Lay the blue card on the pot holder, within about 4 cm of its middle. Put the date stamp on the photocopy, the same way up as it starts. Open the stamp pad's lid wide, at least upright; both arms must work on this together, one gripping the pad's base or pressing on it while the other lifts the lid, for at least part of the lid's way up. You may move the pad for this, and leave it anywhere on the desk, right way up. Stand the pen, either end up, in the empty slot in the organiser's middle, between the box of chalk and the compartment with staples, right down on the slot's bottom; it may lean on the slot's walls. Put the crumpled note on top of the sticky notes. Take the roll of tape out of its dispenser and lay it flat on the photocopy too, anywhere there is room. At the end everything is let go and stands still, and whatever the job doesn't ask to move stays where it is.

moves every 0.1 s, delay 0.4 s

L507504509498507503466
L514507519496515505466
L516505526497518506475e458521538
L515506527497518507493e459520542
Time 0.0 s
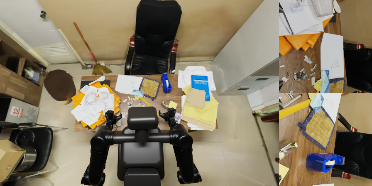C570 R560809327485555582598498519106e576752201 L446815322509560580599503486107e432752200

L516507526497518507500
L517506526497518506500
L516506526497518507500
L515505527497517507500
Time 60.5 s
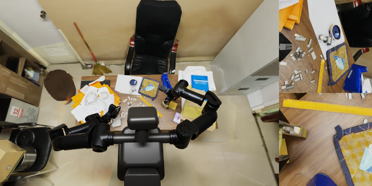C570 R569822348489599503560505580052e619726301 L457815330544562564582500443000e376729255

R520519494499489500500
R510528497500490500500
R507531496500490500500
R502524495499493500500
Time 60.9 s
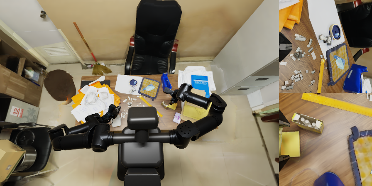C570 R580824345489599501548504588052e624722296 L457815330544562564582500443000e376729255

R501519497
R497517500
R498516500e495512500
R498513499e496511499
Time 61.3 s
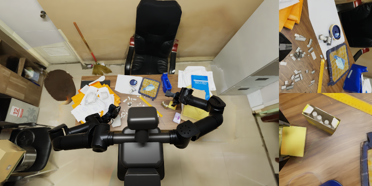C570 R585834344489599500535504594052e624724294 L457815330544562564582500443000e376729255

R496510499
R496508500
R497506502
R497505502
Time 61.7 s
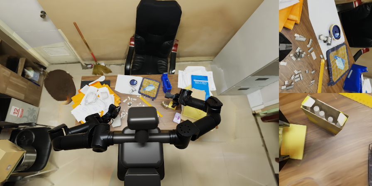C570 R586841344490599499533504594052e623727295 L457815330544562564582500443000e376729255

R497506502
R497506502
R497504502
R497501502500499500518
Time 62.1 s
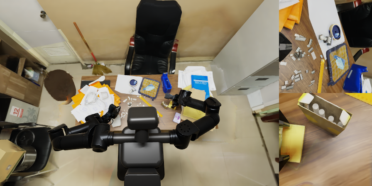C570 R586844343489599499534505594052e622730295 L457815330544562564582500443000e376729255

R497500501501499501518
R497500501501500501513
hold
R498499501
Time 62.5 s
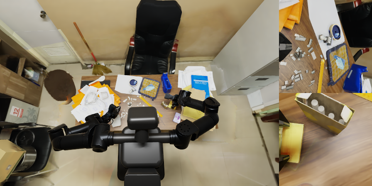C570 R586846343489599499533505594054e621731296 L457815330544562564582500443000e376729255

R498499501
R498499501
hold
hold
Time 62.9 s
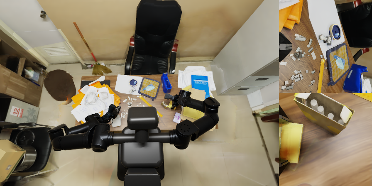C570 R585847343489599499533504594069e621731296 L457815330544562564582500443000e376729255

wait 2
R501480496499500499500
R503460492
R508472483501501497537
R512492473501503495537
R511503464498503495526
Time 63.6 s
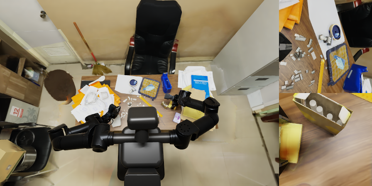C570 R585845343489599499533505594069e621730295 L457815330544562564582500443000e376729255

R512506463497502494509
R512508463498502494500
R510508465498502495500
R508505475498502497500
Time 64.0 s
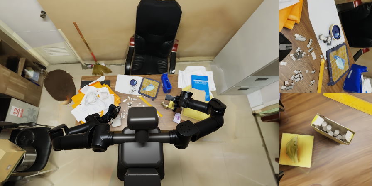C570 R588837335494600500536502593101e626725290 L457815330544562564582500443000e376729255

R506504480499501498500e504504489
R507504481499501497500e503504489
R506505479498502498500
R505504484499501498500
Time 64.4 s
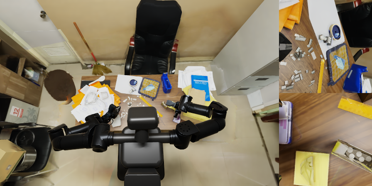C570 R592839323502600498539501592106e628725286 L457815330544562564582500443000e376729255

R505502488
R503502489499501499500
R503502490
R503502492499501499500
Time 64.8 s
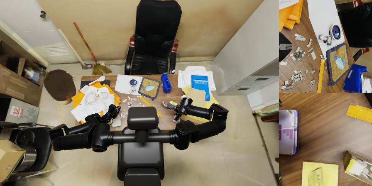C570 R594840317505600498540500592106e629726283 L457815330544562564582500443000e376729255

R504502492
R504502492500500498500
R502501493
R500501495
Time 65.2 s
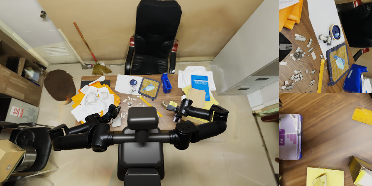C570 R595841313507600497541500591106e630726282 L457815330544562564582500443000e376729255

hold
hold
hold
hold
